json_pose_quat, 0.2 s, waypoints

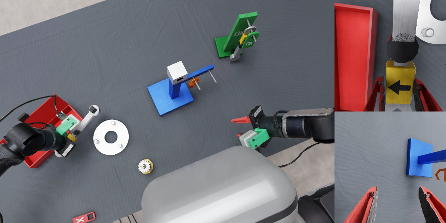R 224 -202 219, 35 54 -77, 87 11 48, 40. L 411 316 110, 6 -9 -99, -88 -47 -2, 28. Camera 204 34 919, 21 -9 -97, -39 -92 0
{"right": {"position": [0.224, -0.202, 0.219], "rotation": [0.027, -0.575, -0.743, -0.341], "gripper": 0.040}, "left": {"position": [0.411, 0.316, 0.110], "rotation": [0.021, 0.857, -0.512, 0.050], "gripper": 0.028}}

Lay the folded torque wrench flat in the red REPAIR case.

{"right": {"position": [0.215, -0.235, 0.215], "rotation": [0.043, -0.682, -0.665, -0.299]}, "left": {"position": [0.429, 0.370, 0.097], "rotation": [-0.004, 0.853, -0.521, 0.025], "gripper": 0.000}}
